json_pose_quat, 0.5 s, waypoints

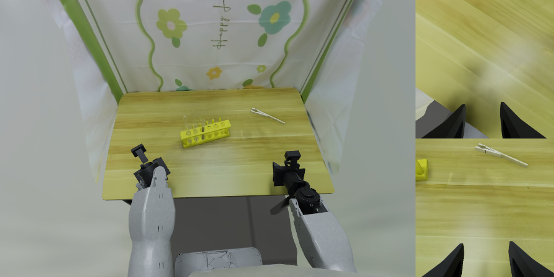R 448 -247 124, 82 -1 -57, -1 -100 0, 44. L 452 242 135, 41 24 -88, 51 -86 1, 34. Base. Head -5 60. Camera 163 54 865, 49 -4 -87, -8 -100 0
{"right": {"position": [0.448, -0.247, 0.124], "rotation": [0.003, 0.886, -0.003, 0.464], "gripper": 0.044}, "left": {"position": [0.452, 0.242, 0.135], "rotation": [0.061, -0.935, -0.258, -0.235], "gripper": 0.034}, "base": [0.000, 0.000, 0.000], "head": [-0.081, 1.052]}

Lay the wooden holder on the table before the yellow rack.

{"right": {"rotation": [0.003, 0.886, -0.003, 0.463], "gripper": 0.045}, "left": {"rotation": [0.061, -0.935, -0.258, -0.236]}, "base": [0.024, 0.006, 0.006]}
